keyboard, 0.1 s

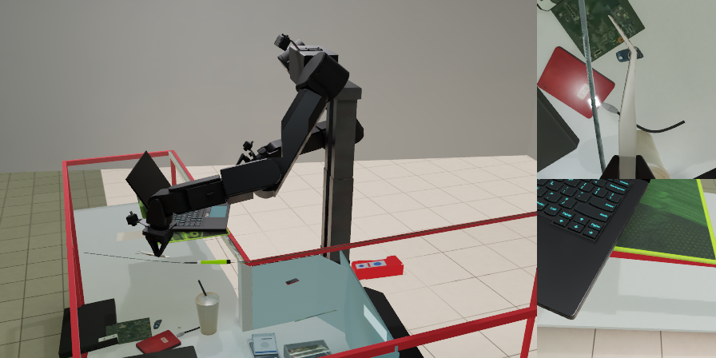R -111 733 2045, -82 52 -23, -35 -15 92, 99. L -331 786 1508, -13 99 4, 27 0 96, 8. Base. Camera 807, 0 34 94, 100 0 0

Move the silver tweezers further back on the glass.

L> a1 x2
